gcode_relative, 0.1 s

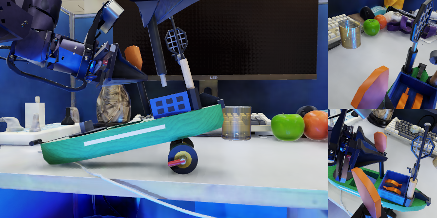R 265 -2 205, 88 23 -40, 33 -92 20, 11. L 404 27 149, 41 -88 -23, -89 -45 13, 11. Camera -33 -16 111, 100 0 -4, 0 -100 0

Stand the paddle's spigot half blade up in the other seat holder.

T1 G91 G1 X-0.1 Y0.0 Z-0.3 A0.0 B0.0 C0.0 S0.0
T2 G91 G1 X-0.3 Y-0.9 Z-0.9 A0.5 B-0.1 C-0.1 S0.0
